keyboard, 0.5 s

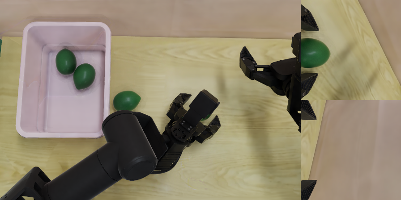R 266 781 311, -15 60 78, 98 -1 20, 108. L 136 947 191, 42 75 51, 76 1 -65, 84. Camera 971, 0 98 22, 100 0 0

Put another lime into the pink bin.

L> r1 x46
